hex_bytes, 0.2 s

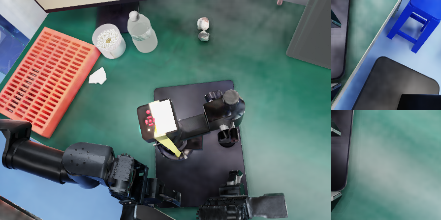R 58 828 33, 27 92 27, 9 26 -96, 82. L -155 823 2, 35 89 -28, -94 35 -4, 81. Camera 850, -18 93 33, 98 19 0

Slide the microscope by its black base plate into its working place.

8157CA7F38138368213F77FD7C97FF8217FB8313F9
